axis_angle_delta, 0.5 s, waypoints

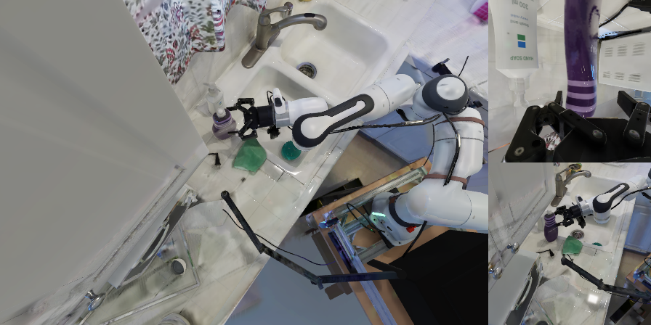R 582 461 166, 39 90 -17, -92 39 -2, 87. Camera 280 555 977, 17 -10 -98, -46 -89 1

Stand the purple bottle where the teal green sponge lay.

position: 2.4 2.7 -0.9; rotation: 0.33 0.79 -0.52 1.3; gripper: 8.3
